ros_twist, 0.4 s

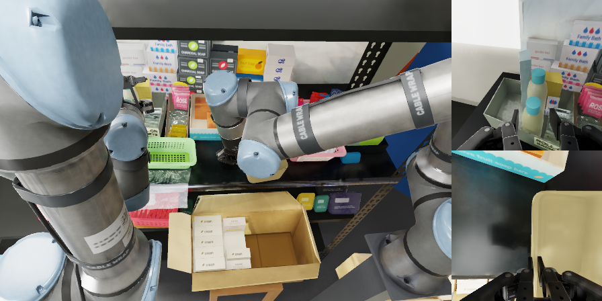R 311 -21 45, 4 -27 -96, 15 -95 28, 10. L 435 304 174, 84 20 -50, 23 -97 0, 47. Camera -175 125 725, 62 -11 -78, -11 -99 6

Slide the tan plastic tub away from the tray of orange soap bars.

right_twist: {linear: {x: -0.042, y: 0.007, z: -0.001}, angular: {x: 0.01, y: -0.01, z: 0.51}}
right_gripper: {position: 0.000}
left_twist: {linear: {x: 0.000, y: 0.000, z: 0.000}, angular: {x: 0.00, y: 0.00, z: 0.00}}
left_gripper: {position: 0.046}
